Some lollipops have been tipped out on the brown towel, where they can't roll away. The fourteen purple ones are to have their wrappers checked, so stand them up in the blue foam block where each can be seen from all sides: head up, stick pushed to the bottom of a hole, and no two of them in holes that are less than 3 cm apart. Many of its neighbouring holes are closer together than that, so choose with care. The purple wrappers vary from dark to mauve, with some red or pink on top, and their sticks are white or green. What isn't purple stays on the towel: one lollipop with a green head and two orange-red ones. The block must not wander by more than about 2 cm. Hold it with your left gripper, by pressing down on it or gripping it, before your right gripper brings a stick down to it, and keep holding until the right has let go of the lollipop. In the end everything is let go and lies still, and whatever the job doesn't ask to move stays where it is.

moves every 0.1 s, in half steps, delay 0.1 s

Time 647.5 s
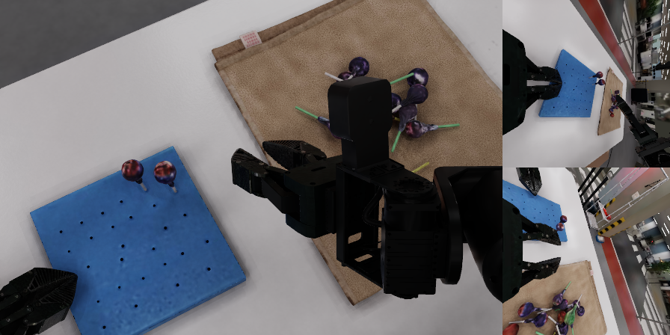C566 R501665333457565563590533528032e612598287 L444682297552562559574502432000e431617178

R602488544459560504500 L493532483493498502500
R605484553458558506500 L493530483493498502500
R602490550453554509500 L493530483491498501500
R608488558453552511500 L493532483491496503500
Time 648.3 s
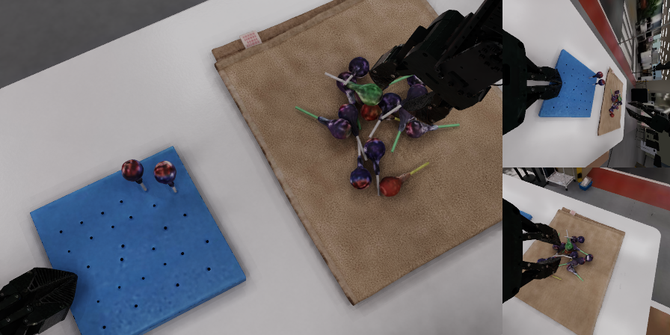C566 R544665350479596517571527435032e624590285 L444682297552562559573502432000e431617178

R580502554464530520500 L491532483491496503500
R551508532477518514500 L491532483493496504500
R530508524487512509500e486522498 L493532481493498504500
R508504509494504505500e489522496 L493532483493498502500
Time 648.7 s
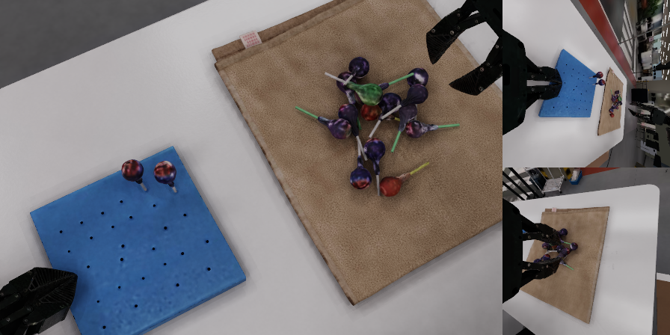C566 R555667357469595502558521422032e624589285 L444682297552562559574502432000e431617178

R503502503 L493530483493498502500
L493532483493496504500
L493532481491496503500
R501496502 L493532481491498501500
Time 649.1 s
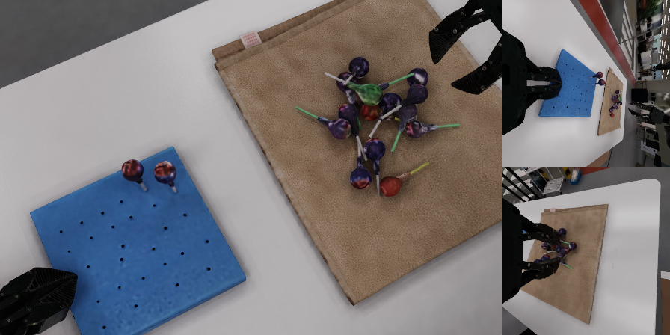C566 R556667357469595502558520421032e623591285 L444682297552562559574502433000e431617178

R501496502 L493532483493498502500
L493532483493498502500
L493532481493498502500
L491532481493496504500
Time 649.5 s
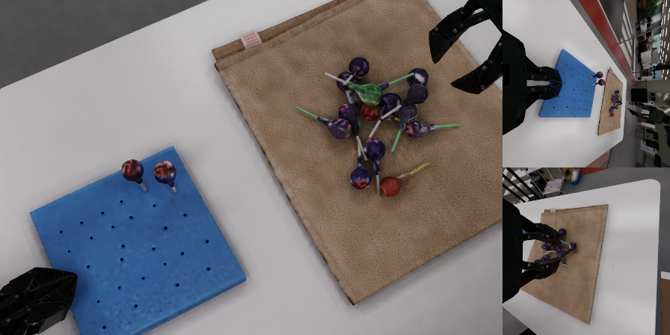C566 R556667357469595502557521421032e623591285 L444682297552562559573503432000e431617178

L491532481491496503500
L493532481491498501500
L493532483491498501500
L491532483491498501500
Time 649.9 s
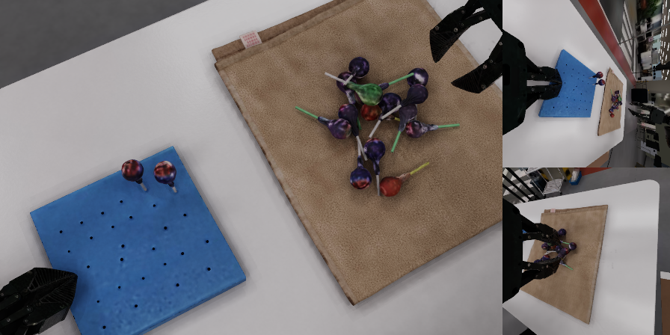C566 R556667357469595502557521421032e623591285 L444682297552562559574502432000e431617178

L491532481493498504500
L491532481493496504500
L491532481493496504500
L491532481491498501500
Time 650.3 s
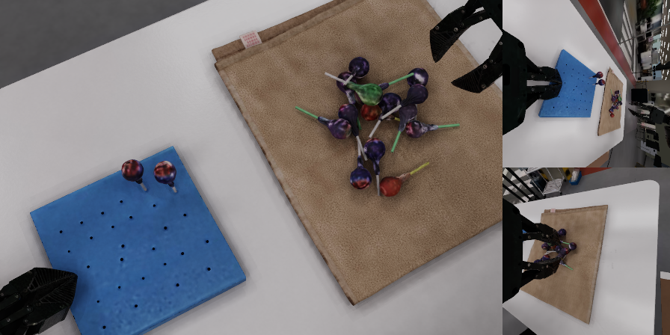C566 R556667357469595502558521421032e623591285 L444682297552562559574503433000e431617178

L491532481491498501500
L491532481491498501500
L491534481493498504500
L491534481493498504500
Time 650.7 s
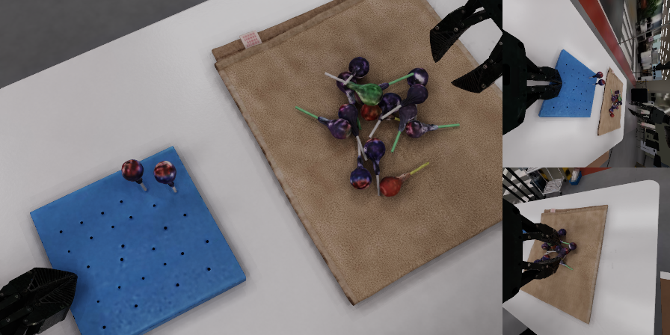C566 R556667357469595502558521421032e622592285 L444682297552562559574502432000e432618178

R489526501 L491534481491496501500
R480552502 L491534481491496501500
R478560497 L491534481491496501500
R484550499e468538496 L491536481491496501500
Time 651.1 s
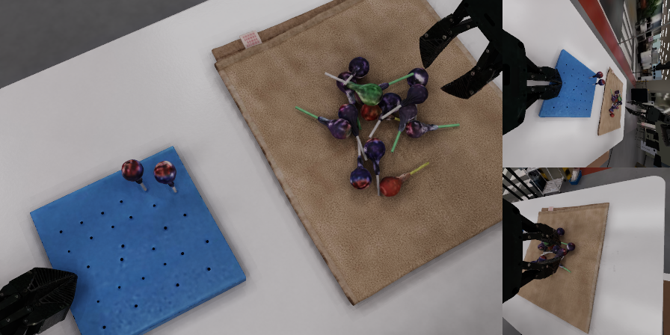C566 R553674358469595502558521421032e619595285 L444682297552562559573503432000e432618178

R489536501e473534494 L491536481491496501500
R489528496 L491534481491498503500
R496518499 L491534481493498504500
R496512499 L491534481493496502500
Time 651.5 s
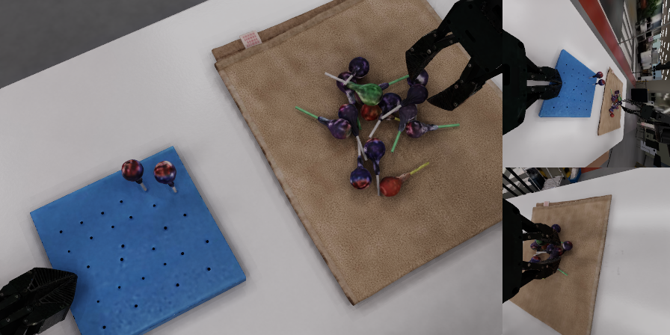C566 R551679358469595502558521421032e616599285 L444682297552562559573503432000e432618178

R498508499500500500468 L491534481491496501500
R499506498498500499468 L491534481491496503500
R499504498498500501477 L491534481491498503500
R499504498499500502477 L493532481491498503500
